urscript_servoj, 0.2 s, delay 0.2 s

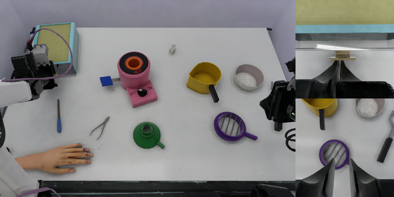R joints -9 47 50 -40 -12 -9, 249 -317 221, 82 8 -57, 10 -100 0, 21. L joints 10 108 56 14 3 3, 462 387 33, 78 9 -61, 11 -99 -1, 0. Camera -35 16 727, 51 -1 -86, -1 -100 1
servoj([-0.1563, 0.8189, 0.8763, -0.7060, -0.2056, -0.1486]) # right
rq_move(198) # right
servoj([0.1713, 1.8931, 0.9719, 0.2508, 0.0519, 0.0565]) # left
rq_move(255) # left

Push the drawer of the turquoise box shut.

rq_move(195) # right
servoj([0.1575, 1.9138, 1.0379, 0.2516, 0.0380, 0.0374]) # left
